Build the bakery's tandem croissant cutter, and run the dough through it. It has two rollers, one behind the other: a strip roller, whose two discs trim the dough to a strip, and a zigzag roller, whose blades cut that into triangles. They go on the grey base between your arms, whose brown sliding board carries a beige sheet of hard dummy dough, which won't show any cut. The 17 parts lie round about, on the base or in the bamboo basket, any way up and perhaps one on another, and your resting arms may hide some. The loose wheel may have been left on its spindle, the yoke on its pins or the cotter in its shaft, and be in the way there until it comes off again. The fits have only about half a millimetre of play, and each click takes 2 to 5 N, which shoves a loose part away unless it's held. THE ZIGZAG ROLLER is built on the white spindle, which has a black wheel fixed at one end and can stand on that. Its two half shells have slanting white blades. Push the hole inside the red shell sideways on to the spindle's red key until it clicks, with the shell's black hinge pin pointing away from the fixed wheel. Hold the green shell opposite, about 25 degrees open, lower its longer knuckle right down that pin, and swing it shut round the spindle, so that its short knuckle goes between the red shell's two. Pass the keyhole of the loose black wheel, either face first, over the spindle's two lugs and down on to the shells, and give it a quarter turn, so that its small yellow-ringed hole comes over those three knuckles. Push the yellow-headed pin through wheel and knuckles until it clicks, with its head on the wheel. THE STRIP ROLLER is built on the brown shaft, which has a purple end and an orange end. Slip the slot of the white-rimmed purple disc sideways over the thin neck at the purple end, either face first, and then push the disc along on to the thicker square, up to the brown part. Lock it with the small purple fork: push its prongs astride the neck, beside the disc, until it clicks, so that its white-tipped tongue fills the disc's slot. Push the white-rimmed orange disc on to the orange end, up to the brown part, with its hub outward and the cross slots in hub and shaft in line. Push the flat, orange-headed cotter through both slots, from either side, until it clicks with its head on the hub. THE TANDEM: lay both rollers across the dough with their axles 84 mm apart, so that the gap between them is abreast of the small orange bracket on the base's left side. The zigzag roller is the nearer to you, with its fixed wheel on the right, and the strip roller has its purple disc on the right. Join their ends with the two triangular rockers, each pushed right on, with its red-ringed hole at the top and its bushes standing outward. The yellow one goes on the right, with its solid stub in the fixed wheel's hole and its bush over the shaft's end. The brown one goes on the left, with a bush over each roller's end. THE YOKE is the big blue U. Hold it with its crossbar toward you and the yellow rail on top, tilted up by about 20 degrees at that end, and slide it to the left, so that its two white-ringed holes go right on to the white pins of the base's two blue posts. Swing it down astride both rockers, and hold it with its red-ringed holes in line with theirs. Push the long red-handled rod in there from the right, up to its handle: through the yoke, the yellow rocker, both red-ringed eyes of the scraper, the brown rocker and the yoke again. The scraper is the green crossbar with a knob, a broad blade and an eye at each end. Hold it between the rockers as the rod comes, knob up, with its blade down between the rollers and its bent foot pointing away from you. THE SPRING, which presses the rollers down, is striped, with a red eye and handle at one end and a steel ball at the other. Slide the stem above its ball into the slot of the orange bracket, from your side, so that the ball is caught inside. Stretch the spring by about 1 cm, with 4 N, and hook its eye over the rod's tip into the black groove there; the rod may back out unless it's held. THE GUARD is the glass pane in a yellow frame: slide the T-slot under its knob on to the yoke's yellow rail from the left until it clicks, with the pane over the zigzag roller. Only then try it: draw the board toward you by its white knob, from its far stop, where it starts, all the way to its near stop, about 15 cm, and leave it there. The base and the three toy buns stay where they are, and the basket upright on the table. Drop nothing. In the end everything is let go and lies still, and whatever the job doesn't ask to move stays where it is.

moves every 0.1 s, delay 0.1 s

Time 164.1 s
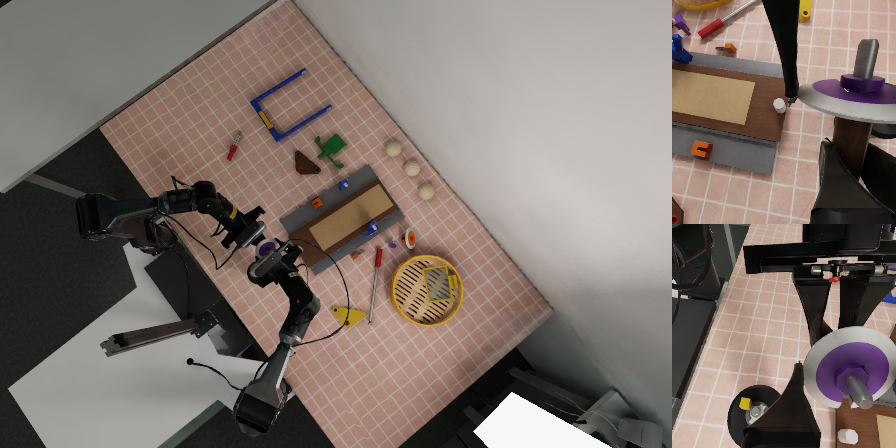C582 R455799278450561561574493567067 L450805285545581462427509432020

R503495496
R503496496
R502496496
R502496496
R502496496
R502497497
R502498497 L499502502
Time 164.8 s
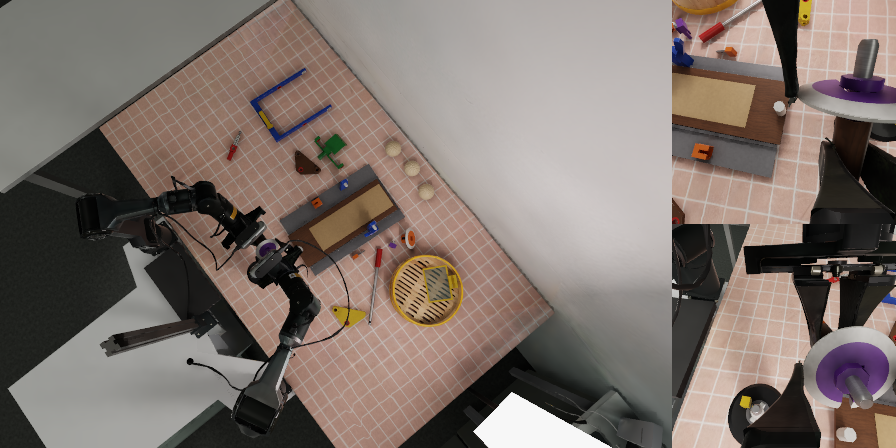C582 R455798278450561562574492567067 L450805284546580462427509432020

R501498498 L498502502
R501499499 L498502503
L499503503
L499503503
L499502503
R501499499 L499502503
R501498499 L499502503
R500499499 L499502502
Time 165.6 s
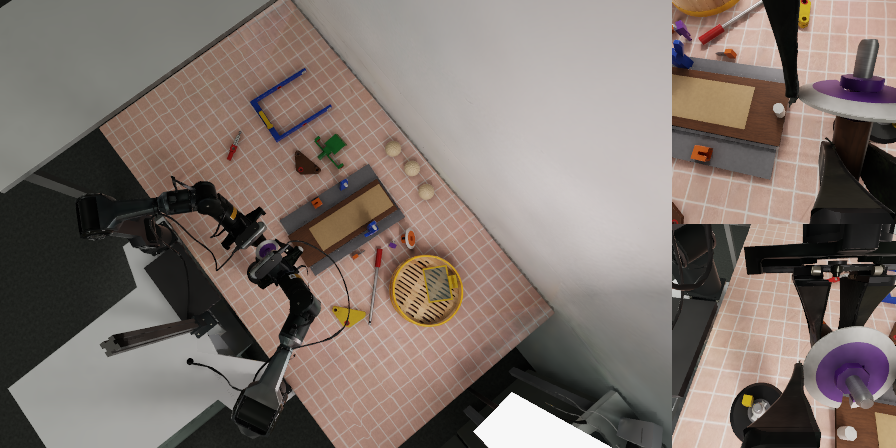C582 R455798277450561561574493567067 L450804284546580462427509432020

L499502502
R500499501 L498502502
R500500502 L498502502
R499500502 L499502501
R499501503 L499502501
R499502504 L499502501
R499503505 L499502500
R498504506 L499502500
R498505507 L499502500
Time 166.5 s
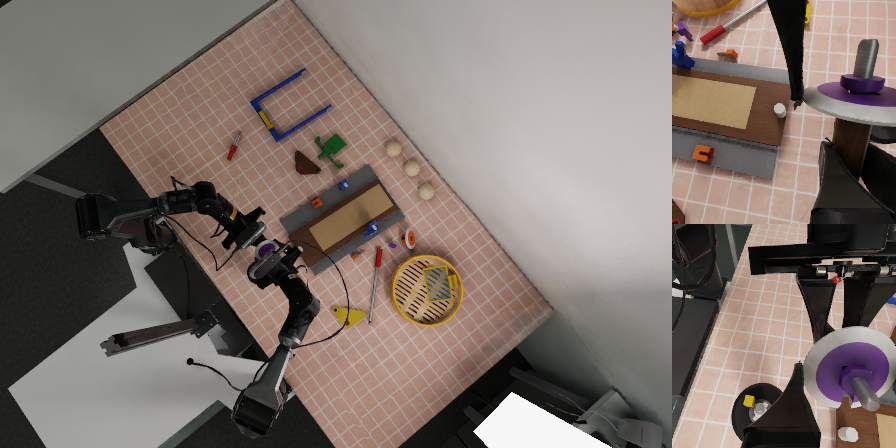C582 R455798277450561561573492568067 L450804284546580462427510432020

R498505506
R498504505
R499504504
R499503504
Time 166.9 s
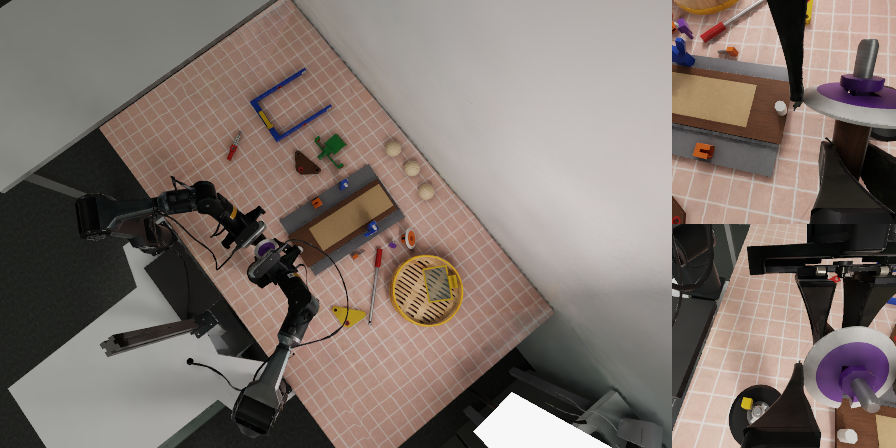C582 R454798278450561561573492568067 L450805285546580462427510432020

R499503504
R499503504
R499502503
hold
hold
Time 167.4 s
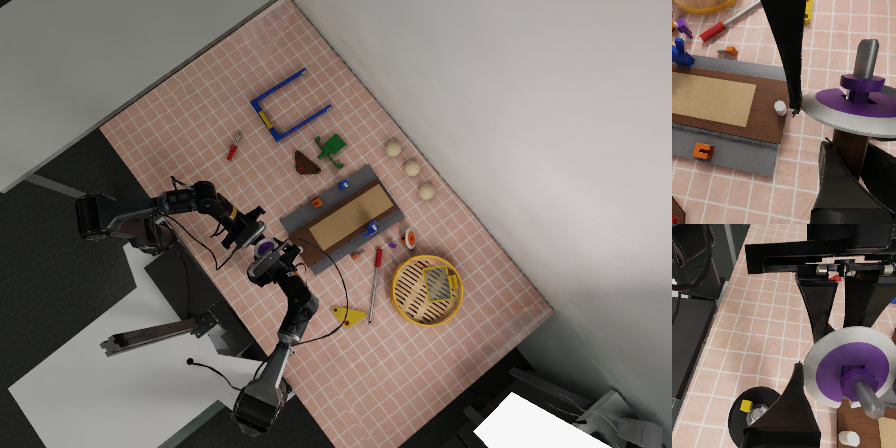C582 R454799279450561561573493568067 L450805285546580462427510432020

hold
hold
hold
R500500500
R499501501
R499502502
R499502501
R499501501
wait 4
R499500500
R500499498
R500499498499500499518
R500499499499500499518
